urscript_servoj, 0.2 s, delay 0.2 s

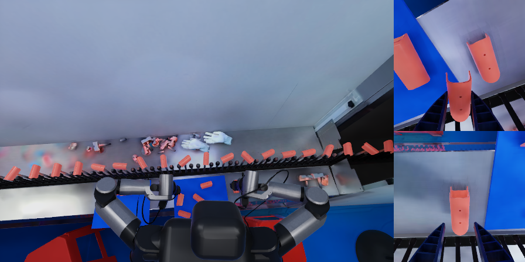R joints -63 -75 74 -133 121 -70 -16, 301 -208 81, 16 2 -99, -9 100 0, 41. L joints -69 71 -84 -135 -125 -73 20, 278 197 65, 17 4 -98, 30 95 9, 31. Camera 58 26 1291, 45 2 -89, 2 -100 -1
servoj([-1.0975, -1.3153, 1.2900, -2.3186, 2.1062, -1.2269, -0.2865]) # right
rq_move(152) # right
servoj([-1.1972, 1.2319, -1.4746, -2.3524, -2.1734, -1.2700, 0.3575]) # left
rq_move(178) # left

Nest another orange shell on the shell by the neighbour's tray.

rq_move(149) # right
servoj([-1.0307, 1.3323, -1.3428, -2.4181, -2.2044, -1.3816, 0.0524]) # left
rq_move(205) # left
